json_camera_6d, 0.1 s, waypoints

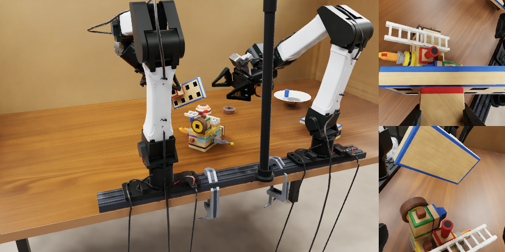R 108 -118 1087, -90 37 -24, -41 -48 77, 95. L -48 -113 1020, 67 52 53, 72 -25 -65, 31. Camera 517, -1 -92 -40
{"right": {"position": [0.108, -0.118, 1.087], "rotation": [-0.170, -0.793, -0.585, -0.412, -0.483, 0.773], "gripper": 0.095}, "left": {"position": [-0.048, -0.113, 1.020], "rotation": [0.212, -0.816, 0.538, 0.716, -0.246, -0.654], "gripper": 0.031}}

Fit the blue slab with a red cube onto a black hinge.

{"right": {"position": [0.097, -0.123, 1.074], "rotation": [0.008, -0.595, -0.804, -0.443, -0.723, 0.530], "gripper": 0.096}, "left": {"position": [-0.047, -0.114, 1.020], "rotation": [0.214, -0.819, 0.532, 0.717, -0.238, -0.655], "gripper": 0.000}}
